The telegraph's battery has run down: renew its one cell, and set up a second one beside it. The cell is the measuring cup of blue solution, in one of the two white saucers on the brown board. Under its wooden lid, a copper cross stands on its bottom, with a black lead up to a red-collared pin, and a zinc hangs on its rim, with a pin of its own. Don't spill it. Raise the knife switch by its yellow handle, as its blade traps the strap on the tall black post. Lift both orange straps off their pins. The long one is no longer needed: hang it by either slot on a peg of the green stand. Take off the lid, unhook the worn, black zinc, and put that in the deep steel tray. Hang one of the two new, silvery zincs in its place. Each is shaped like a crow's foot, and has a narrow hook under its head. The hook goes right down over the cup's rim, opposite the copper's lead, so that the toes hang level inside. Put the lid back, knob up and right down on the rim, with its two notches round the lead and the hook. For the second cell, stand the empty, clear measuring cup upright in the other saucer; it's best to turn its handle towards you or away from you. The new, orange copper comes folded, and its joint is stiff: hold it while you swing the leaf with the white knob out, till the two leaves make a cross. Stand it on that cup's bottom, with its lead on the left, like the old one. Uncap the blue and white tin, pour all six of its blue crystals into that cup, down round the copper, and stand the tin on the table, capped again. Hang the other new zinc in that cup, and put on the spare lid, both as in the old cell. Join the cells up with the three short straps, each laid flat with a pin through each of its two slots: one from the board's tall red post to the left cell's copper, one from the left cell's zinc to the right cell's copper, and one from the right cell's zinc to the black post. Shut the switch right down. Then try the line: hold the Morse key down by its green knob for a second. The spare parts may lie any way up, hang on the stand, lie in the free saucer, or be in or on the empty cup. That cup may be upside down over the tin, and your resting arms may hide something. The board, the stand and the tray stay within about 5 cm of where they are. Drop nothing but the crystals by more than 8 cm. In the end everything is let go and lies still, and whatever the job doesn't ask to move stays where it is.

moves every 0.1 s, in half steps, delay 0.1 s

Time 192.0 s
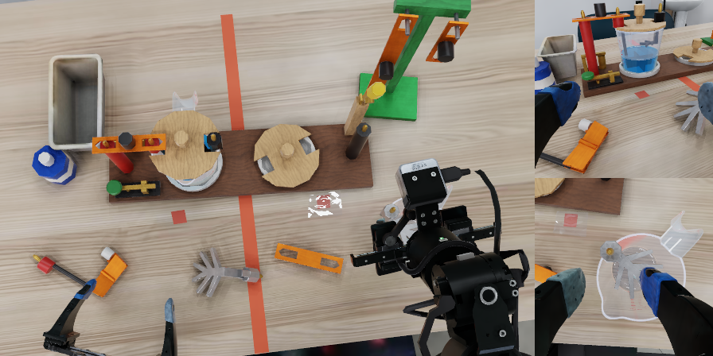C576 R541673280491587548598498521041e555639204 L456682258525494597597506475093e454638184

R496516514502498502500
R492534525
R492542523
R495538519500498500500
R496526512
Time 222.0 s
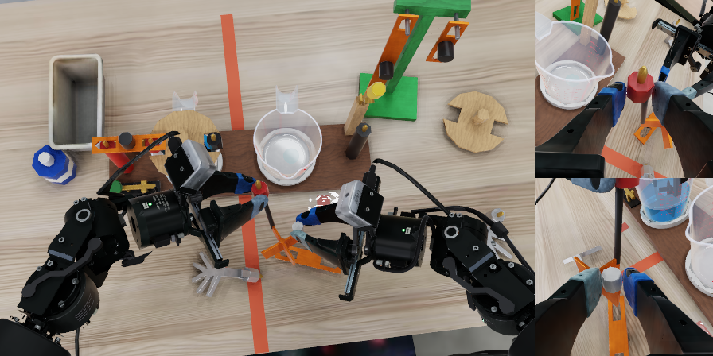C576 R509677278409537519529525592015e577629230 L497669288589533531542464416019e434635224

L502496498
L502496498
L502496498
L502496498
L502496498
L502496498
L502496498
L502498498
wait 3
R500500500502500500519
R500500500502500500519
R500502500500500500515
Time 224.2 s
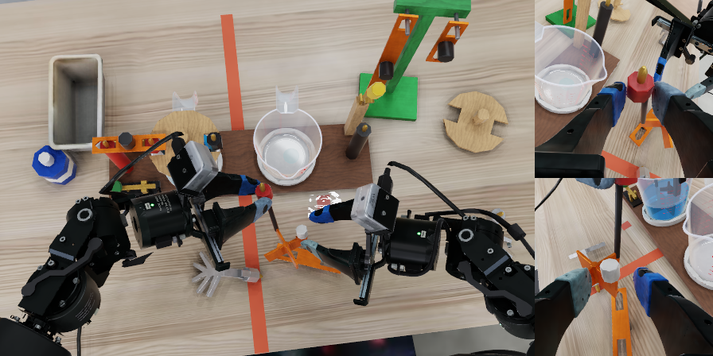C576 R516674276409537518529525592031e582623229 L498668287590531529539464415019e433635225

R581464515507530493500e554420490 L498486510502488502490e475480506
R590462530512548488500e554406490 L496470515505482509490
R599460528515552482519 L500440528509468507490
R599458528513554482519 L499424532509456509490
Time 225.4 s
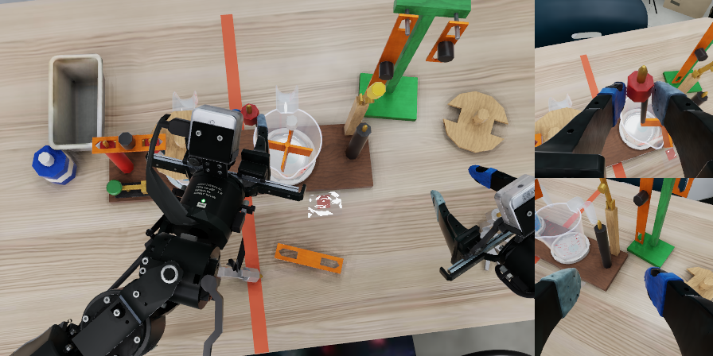C576 R553657289451540578585500553048e594590231 L494647304524537590597492477019e443639226

L515530521505472507490e595532474
L516544502499484496490
L509530497498494500490
L502510498
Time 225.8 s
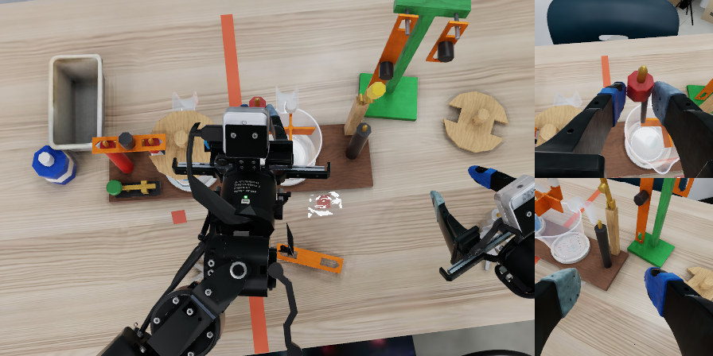C576 R553657289451540578585500553048e594590231 L496654307506536593600497495019e457643224

L502496500
L502494500
L504494501
L504494501
L504496501
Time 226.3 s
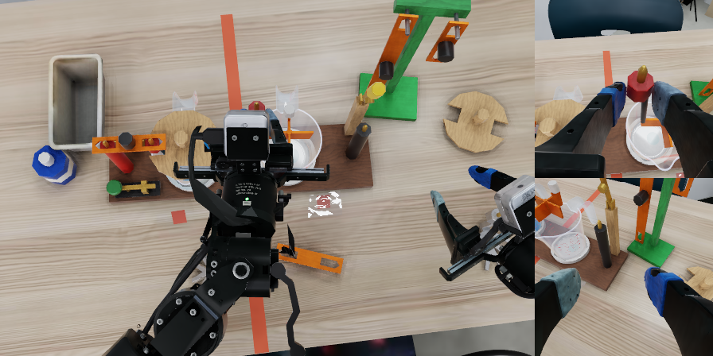C576 R553657289451540578585500553048e594590231 L496654307505535593600497496019e457644224

hold
hold
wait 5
L495522503502500498490
L493546507503500496490
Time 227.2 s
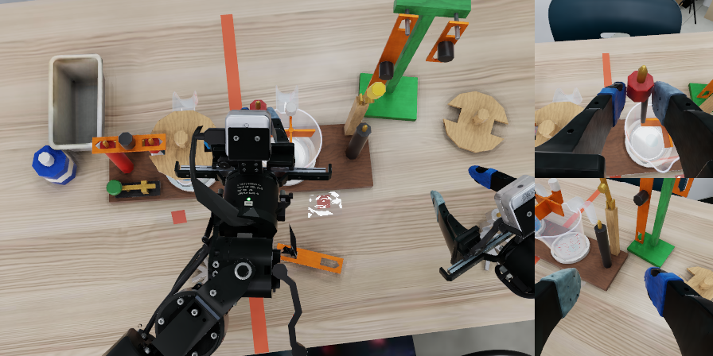C576 R553657289451540578585500553048e594590231 L496653309505531595600497495019e458644223

L494580499
L497596495494500499490e535508469
L501590494494500499490e538506476
L499582492492498499490
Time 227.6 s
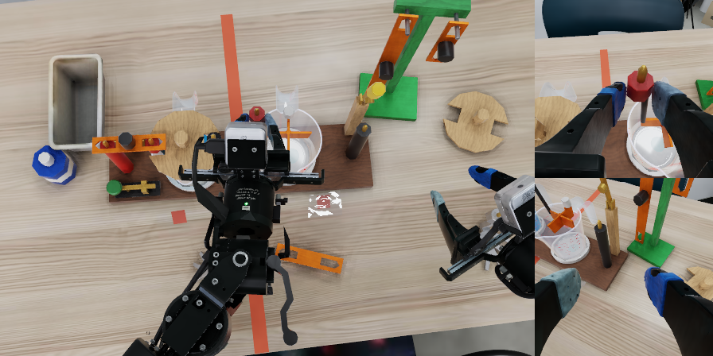C576 R553657289451540578585500553048e594590231 L496668309506531595600496495019e462645220

L501562492494498499490
L501548494
L503530496
L503520496
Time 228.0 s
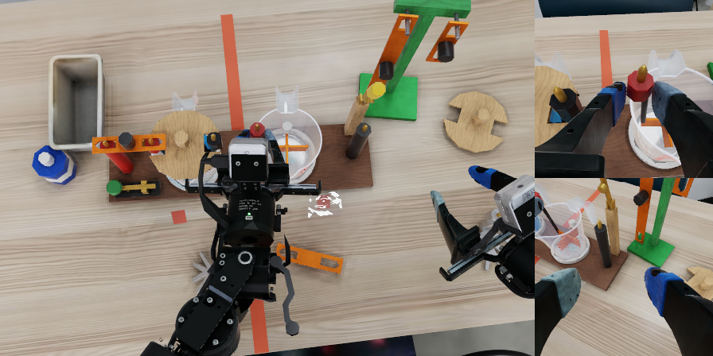C576 R553657289451540578585500553048e594590231 L496676309505532594600497496019e465645219

L500512498498500498515
L500506498498502498515
L500504498498500500512
L498506498
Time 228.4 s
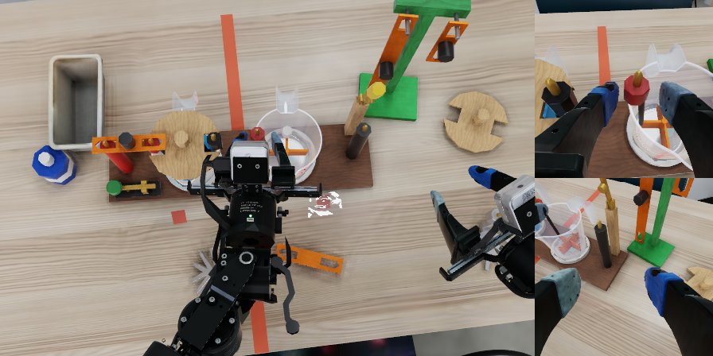C576 R553657289451540578585500553048e594590231 L496678308506532595600496495033e466645219

L498506498
L498504498
L498504498
L498504498
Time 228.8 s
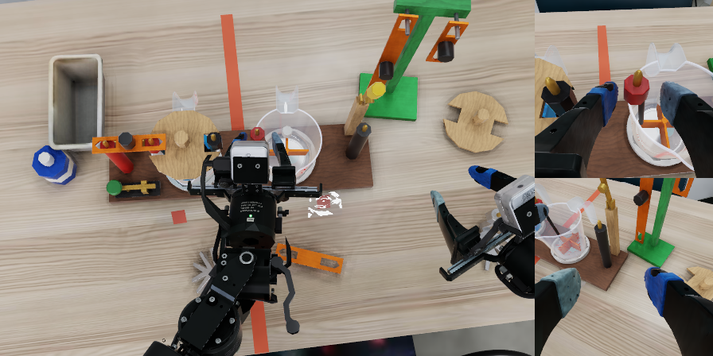C576 R553657289451540578585500553048e594590231 L496678308506533594600496496033e465645219

L498504498
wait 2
L498488486498500500500
L494476473496500499500
L494464463
L493462454498500500500
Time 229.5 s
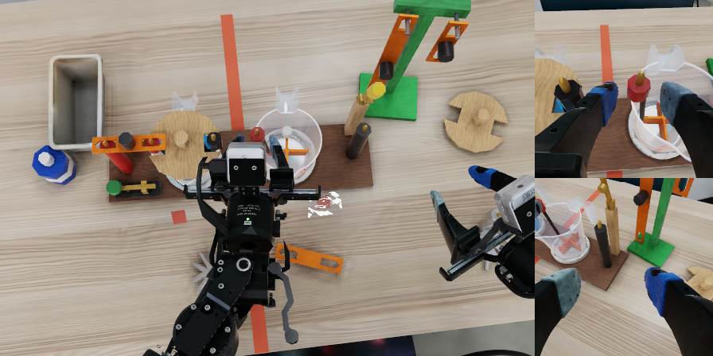C576 R553657289451540578585500553048e594590231 L495673305505534594600495497033e462645216

L475476456490502500500
L454490458482504501500
L420498455473504504500e447492451
L397500449469504505500e440486446
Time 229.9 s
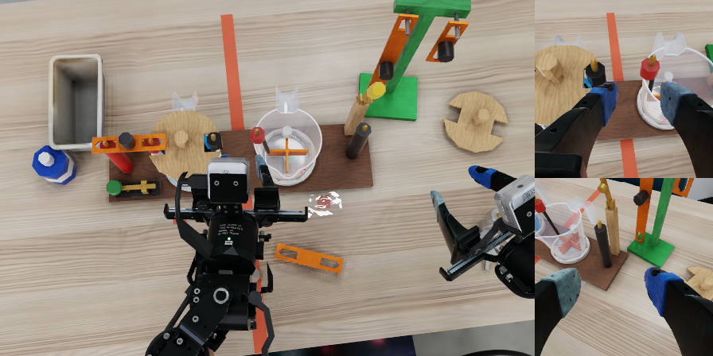C576 R553657289451540578585500553048e594590231 L487670296508547588600495494033e453644209

L379510457469502505534
L373518468469506507534
L368526491474504510520
L369530512480502509500
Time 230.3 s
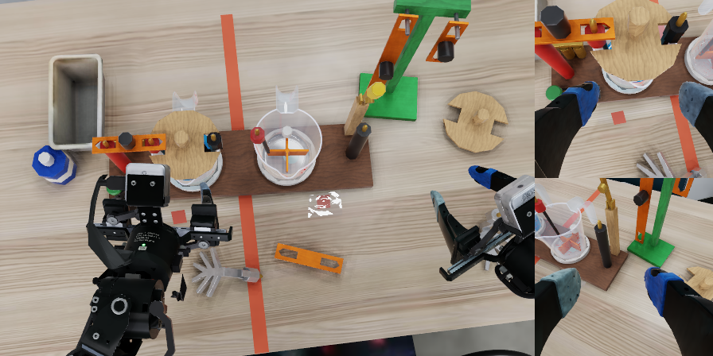C576 R553657289451540578585500553048e594590231 L464674290509566575600495492066e441640205

L369538520481502507500
L364536525483502507500
L364536527483500507500
L366534530481500507500
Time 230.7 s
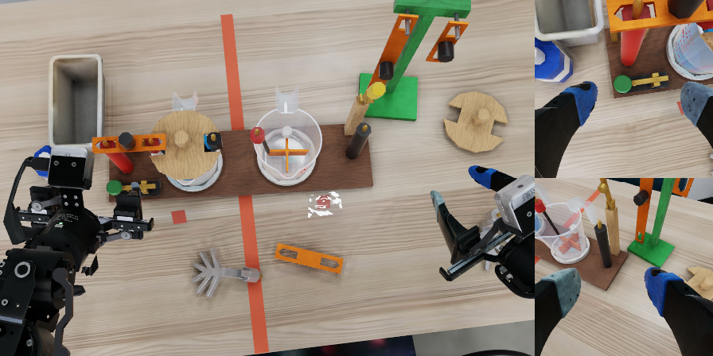C576 R553657289451540578585500553048e594590231 L440683293510576564599496489066e432635210

L384530528483500505500
L398524529489498504500
L441524527493500503500
L474524526
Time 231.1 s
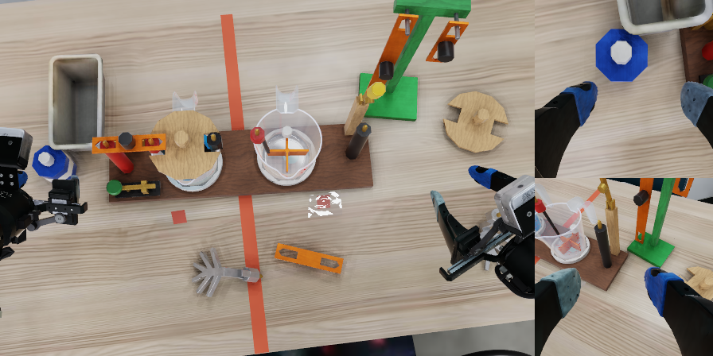C576 R553657289451540578585500553048e594590231 L420689297507583556599499490066e429632219

L499512520
L506504511
L503498505
hold
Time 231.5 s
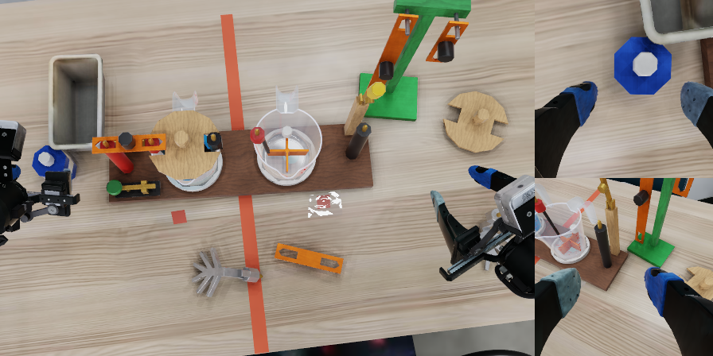C576 R553657289451540578585500553048e594590231 L420691299507583556599498490066e430632224

hold
L504516513
L508532526
L512536528
L511530530
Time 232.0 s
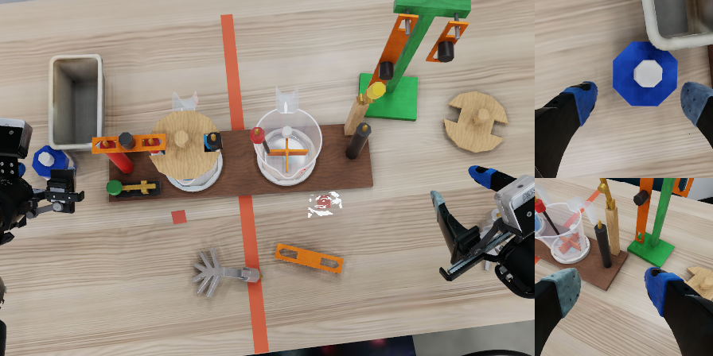C576 R553657289451540578585500553048e594590231 L420695301507583555599499489066e431632227

L507516521
L504506513
L501500508504500501460
L502500502502500500460
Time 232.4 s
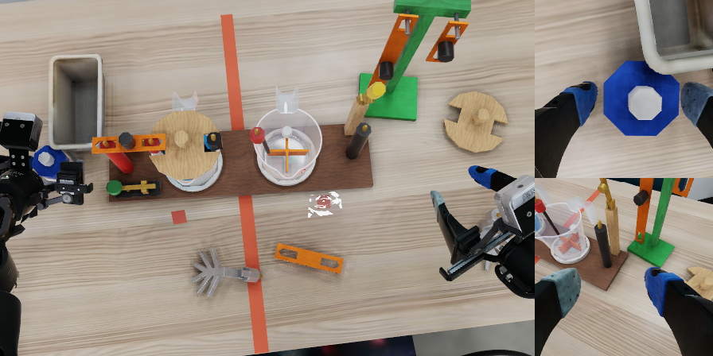C576 R553657289451540578585500553048e594590231 L421698305507582556599498489052e434632233

L502500500500500500460
L502500500500500500460
L500500500500500500460
L500500500500500500460
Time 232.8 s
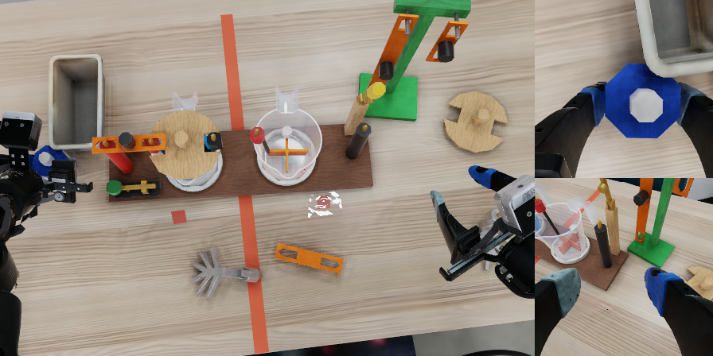C576 R553657289451540578585500553048e594590231 L421698305507582557599499489044e434632232

L496496485
L492490470
L482472457
L475454452
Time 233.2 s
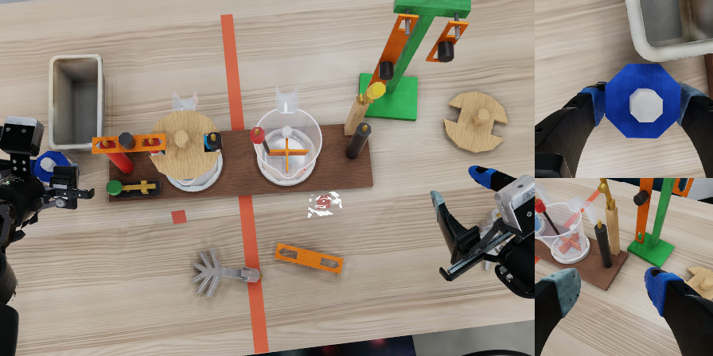C576 R553657289451540578585500553048e594590231 L422696300509583555599497489044e432632227

L492450458
L508454463502502502490
L550462463502508500490
L581466460500510502490
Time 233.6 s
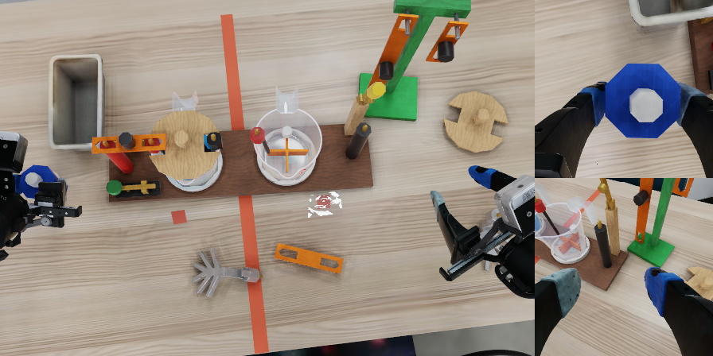C576 R553657289451540578585500553048e594590231 L423688294508582556599498488044e428632216

L610468455500512500490
L621464452500514498490
L625466451500514498490
L631468454500514498490
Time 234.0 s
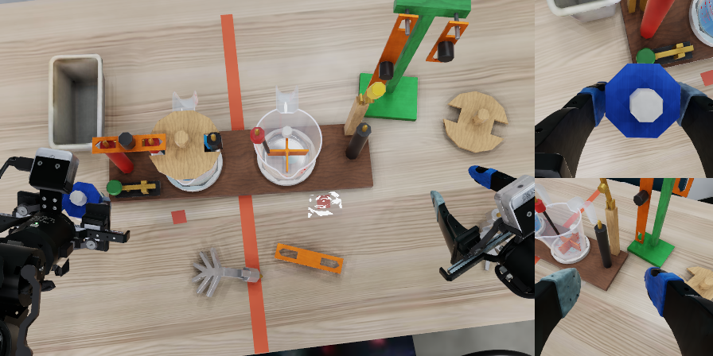C576 R553657289451540578585500553048e594590231 L445680285511583555598500481044e429634207

L639480467501516496490
L643490482503516496490
L642508500501514496490
L643516518503516494490
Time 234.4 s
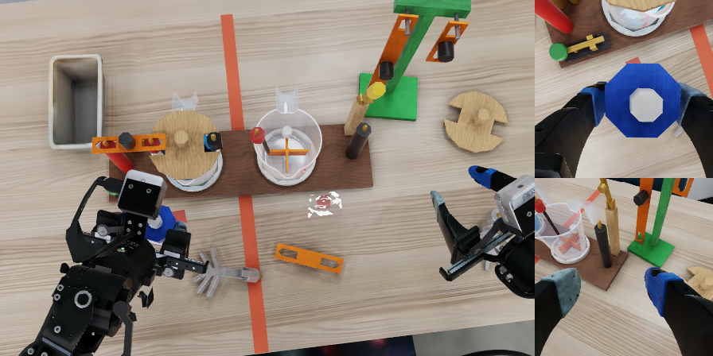C576 R553657289451540578585500553048e594590231 L471679280516583553596500471044e438639208

L639524528503514494490e590536546
L637528530503514496490e594528549
L623528527503512496490
L607526525503510496490
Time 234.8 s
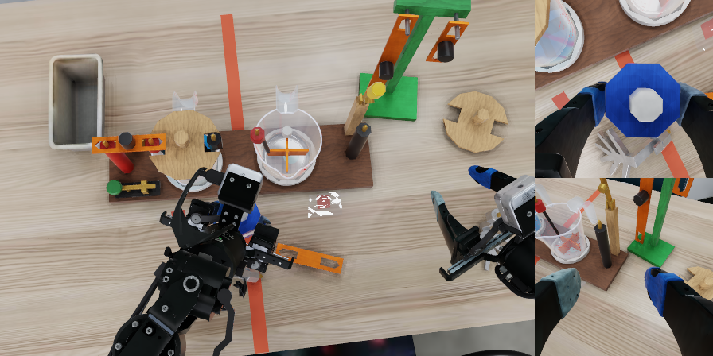C576 R553657289451540578585500553048e594590231 L494685283521583552593499463044e451644215

L562538518500506498490
L531548511
L507546505
L500538502e498498514
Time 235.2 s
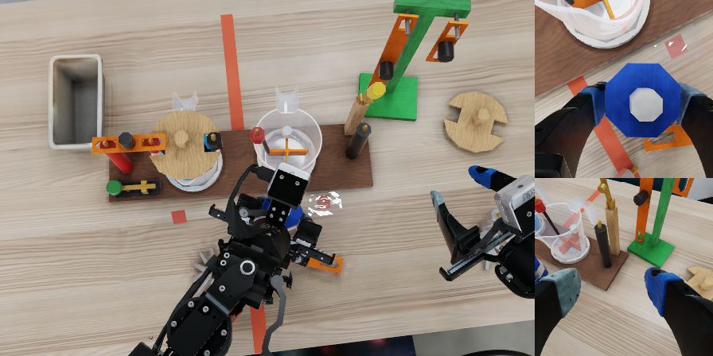C576 R553657289451540578585500553048e594590231 L505696285523583550592499460044e460645220

L503518505e491496517
L497510508
L495502509504500503519
L497500506502500500519
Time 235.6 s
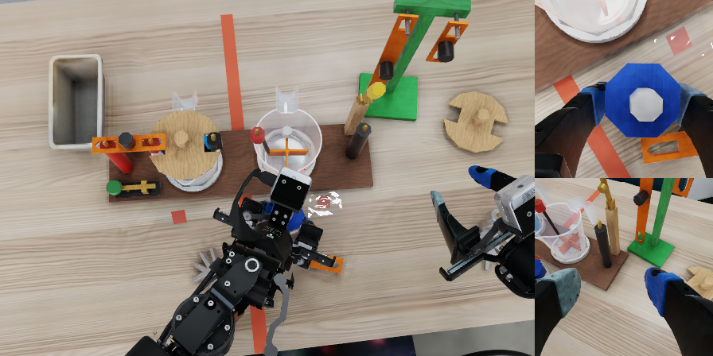C576 R553657289451540578585500553048e594590231 L506698286524583550591498460046e460644222

L497498504502500500516
L497498504
L498500502
L496500501
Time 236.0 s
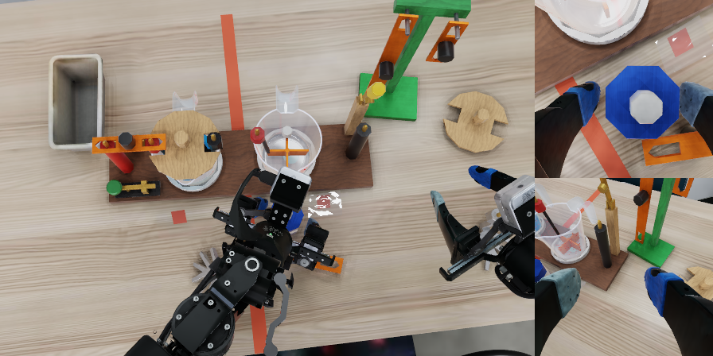C576 R553657289451540578585500553048e594590231 L506698286524582551591498459061e460644222

hold
hold
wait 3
L500484500511500496500
L502468500522498491500
